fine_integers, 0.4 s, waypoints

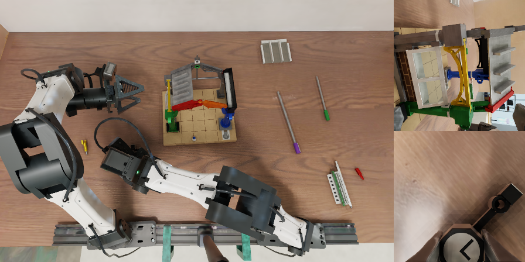R 220 239 21, 33 38 -87, 75 -66 0, 30. L 394 204 162, 24 -93 -29, -7 -31 95, 90. Camera 62 32 784, 33 -1 -94, 0 -100 0
21991,23889,2121,-25938,-11659,-6968,3014,39432,20403,16190,18707,979,2782,9027

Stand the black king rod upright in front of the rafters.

22005,23913,2137,-25928,-11652,-6982,0,39625,18927,19257,18833,454,2826,9002
